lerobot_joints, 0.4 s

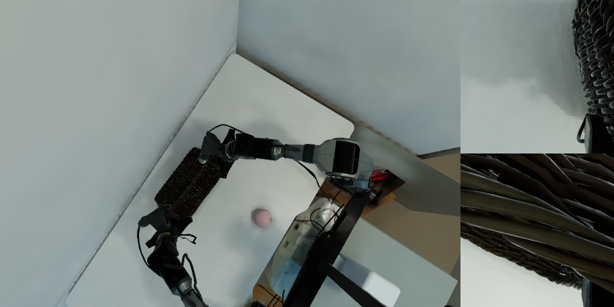R joints 23 117 -91 3 50 -2, 437 -111 121, 28 17 -95, 39 -92 -5, 16. L joints -14 116 -91 -7 53 15, 452 175 119, 25 -19 -95, -43 -90 6, 17. Camera 344 -33 1070, 7 -11 -99, -84 -55 0
{"right_j1.pos": 22.7, "right_j2.pos": 116.7, "right_j3.pos": -90.8, "right_j4.pos": 3.4, "right_j5.pos": 49.6, "right_j6.pos": -1.6, "right_grip.pos": 16, "left_j1.pos": -14.2, "left_j2.pos": 116.0, "left_j3.pos": -91.5, "left_j4.pos": -6.6, "left_j5.pos": 52.8, "left_j6.pos": 15.0, "left_grip.pos": 17}

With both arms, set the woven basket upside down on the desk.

{"right_j1.pos": 24.5, "right_j2.pos": 112.6, "right_j3.pos": -88.6, "right_j4.pos": -3.1, "right_j5.pos": 49.3, "right_j6.pos": 3.6, "right_grip.pos": 0, "left_j1.pos": -14.2, "left_j2.pos": 113.2, "left_j3.pos": -87.3, "left_j4.pos": -10.1, "left_j5.pos": 47.2, "left_j6.pos": 18.2, "left_grip.pos": 0}
